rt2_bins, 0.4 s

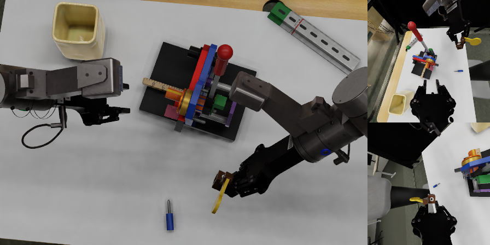R 246 -78 177, -42 61 -67, 75 -18 -64, 22. L 358 115 211, 17 -64 -75, -98 -15 -10, 30. Camera 149 -7 1087, 20 2 -98, 10 -99 0

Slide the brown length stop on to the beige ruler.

0 145 110 138 133 166 102 255 116 93 136 141 112 87 130
